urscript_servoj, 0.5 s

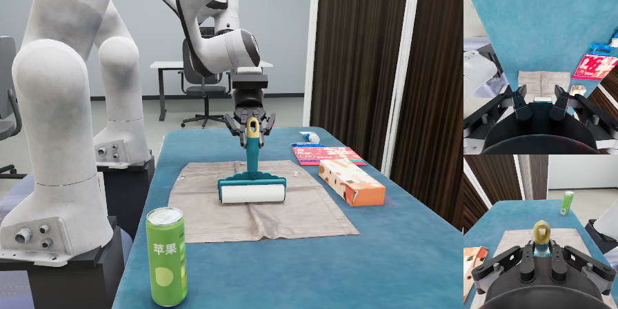R joints 23 23 25 -119 -41 88 115, 377 -55 156, 0 -83 -56, -100 0 0, 29. L joints 9 -25 22 -148 -16 112 -102, 336 363 261, 2 -44 -90, 100 5 -1, 63. Camera 285 -919 408, 5 95 -31, 100 -5 0
servoj([0.4038, 0.4030, 0.4431, -2.0802, -0.7181, 1.5324, 2.0018]) # right
rq_move(167) # right
servoj([0.1615, -0.4292, 0.3791, -2.5844, -0.2720, 1.9590, -1.7739]) # left
rq_move(65) # left

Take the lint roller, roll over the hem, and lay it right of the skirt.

servoj([0.2902, 0.2172, 0.3915, -2.3577, -0.7794, 1.7454, 1.9371]) # right
rq_move(254) # right
rq_move(64) # left
